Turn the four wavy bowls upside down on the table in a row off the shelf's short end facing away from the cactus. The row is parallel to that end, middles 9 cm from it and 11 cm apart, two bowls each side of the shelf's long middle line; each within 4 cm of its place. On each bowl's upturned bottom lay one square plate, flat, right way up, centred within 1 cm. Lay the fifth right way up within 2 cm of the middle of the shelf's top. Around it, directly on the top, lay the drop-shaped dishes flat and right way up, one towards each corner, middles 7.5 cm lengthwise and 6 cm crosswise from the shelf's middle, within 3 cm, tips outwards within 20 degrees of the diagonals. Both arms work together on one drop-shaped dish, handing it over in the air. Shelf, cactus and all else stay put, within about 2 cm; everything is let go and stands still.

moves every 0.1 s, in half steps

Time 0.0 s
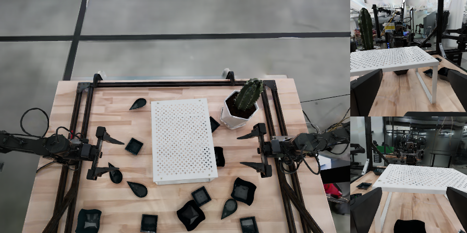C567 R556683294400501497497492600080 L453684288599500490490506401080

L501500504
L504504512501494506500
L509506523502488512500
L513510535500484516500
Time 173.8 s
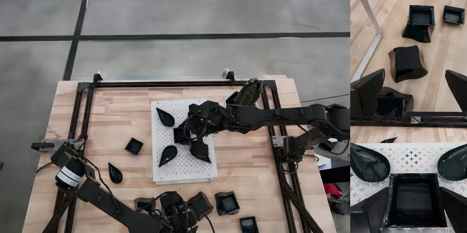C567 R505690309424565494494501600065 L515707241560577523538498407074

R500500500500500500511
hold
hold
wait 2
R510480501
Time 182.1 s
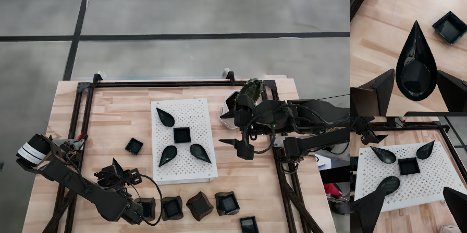C567 R536660305427567513513494599071 L445712278486585550594496533049

L539426531486536490490
L544424538486534490490
L544422540486534490490
L546418544486536488490
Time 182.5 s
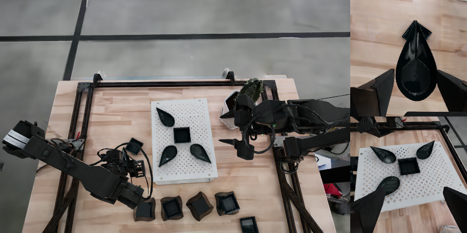C567 R536660305427567513513494599071 L454696285503591542599492510049

L547418546486536488490
L549418550486536490490
L551416549486536490490
L551414551486536488490
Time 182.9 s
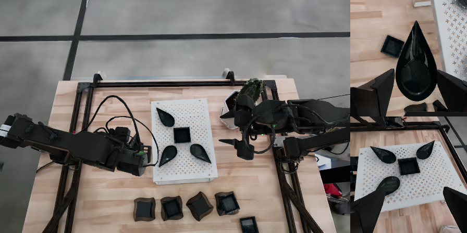C567 R536660305427567513513494599071 L464680295519594529598485486049

L554414553486536488490
L533448532493520493490
L510484511498508498490
L500502498
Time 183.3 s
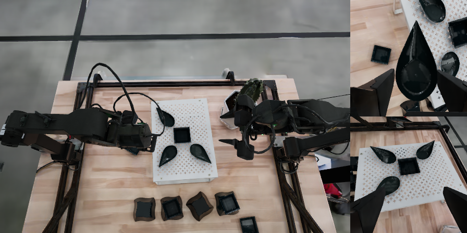C567 R536660305427567513513494599071 L470671300526594521595479475049

hold
hold
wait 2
L513502504504502499490
L547502516512508496490
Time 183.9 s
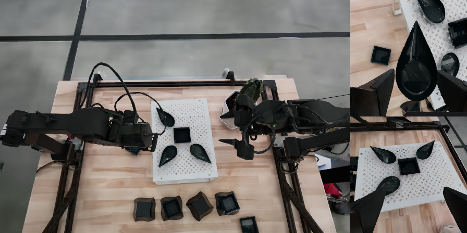C567 R536660305427567513513494599071 L472672301527594522594480474049

L590504536522516495490
L624508554529522494490
L643516569538522495490
L644524579542522498490
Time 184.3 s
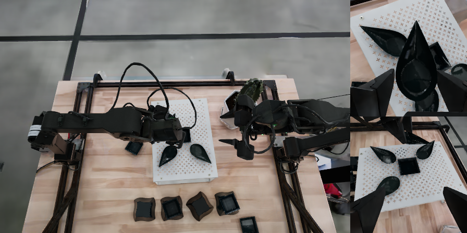C567 R536660305427567513513494599071 L496675312534587537588484456049

L634532580542520500490
L614534577537516503490
L585528563529512504490
L550518542519506503490
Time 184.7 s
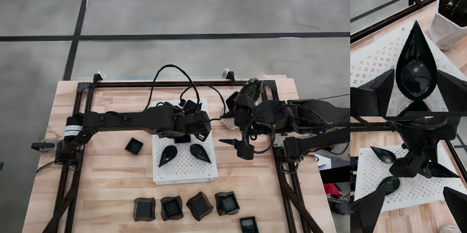C567 R536660305427567513513494599071 L517683326537578551583498444049

L521506517508502501490
L504500501
hold
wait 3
L502514500
